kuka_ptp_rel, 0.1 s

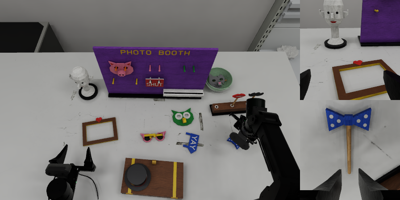R joints -8 95 72 -53 12 -142, 339 -400 54, 24 -25 -94, 74 68 1, 22. L joints -1 1 0 -3 1 0, 241 299 99, 99 -4 -11, -4 -100 2, 88. Camera 5 0 908, 49 1 -87, 1 -100 -1

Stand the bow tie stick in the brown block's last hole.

R: PTP_REL {A1 -0.18, A2 0.16, A3 -0.24, A4 0.43, A5 -0.03, A6 -0.16}
R: GRIP(22.9)
